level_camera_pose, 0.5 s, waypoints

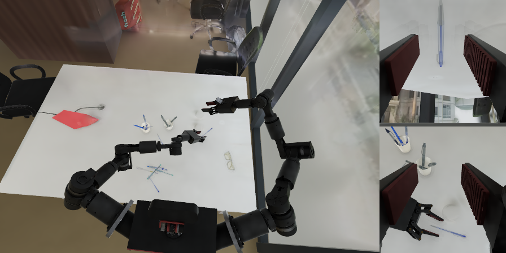R 119 1005 692, -64 67 38, 52 1 86, 47. L 120 1337 669, 50 74 45, -67 0 74, 48. Camera 1367, 2 88 48, 100 -2 0
R530751423436567538552501586047 L530834417550574545433500574048

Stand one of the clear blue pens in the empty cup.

R530751423436567538552501586049 L530835417550574545433500574022
